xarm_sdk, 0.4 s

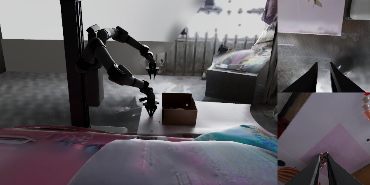R 393 -63 12, 1 1 -100, 71 70 1, 13. L 382 280 171, 0 0 -100, -100 -2 0, 21. Camera 485 -1816 819, -10 93 -34, 99 10 0
right.set_servo_cartesian([393.2, -63.2, 11.8, 179.4, 0.0, 134.6])
right.set_gripper_position(119)
left.set_servo_cartesian([382.3, 279.5, 171.1, 179.9, 0.0, -89.0])
left.set_gripper_position(194)

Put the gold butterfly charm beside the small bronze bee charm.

right.set_servo_cartesian([391.6, -64.2, 18.6, 179.7, 0.0, 134.6])
right.set_gripper_position(123)
left.set_servo_cartesian([382.4, 279.4, 171.2, 179.9, 0.0, -89.0])
left.set_gripper_position(199)
